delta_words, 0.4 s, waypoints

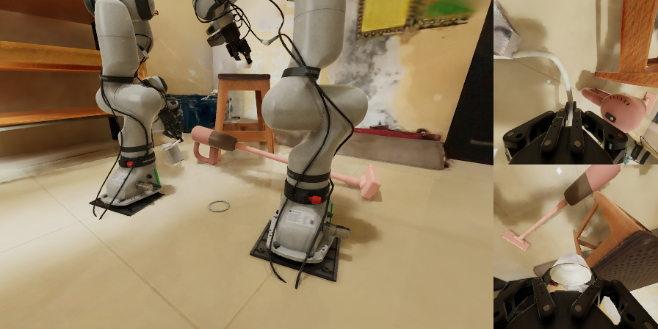R -6 -86 1160, 45 84 31, -54 -3 84, 83. L -365 293 1211, 47 87 -17, 87 -48 -6, 13. Camera 415, 0 34 94, 100 0 0

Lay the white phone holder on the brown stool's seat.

R right 1 up 30 away 136 tipnear 3 ccw 20 tipleft 1 close 15 L right 0 tipaway 0 close 13
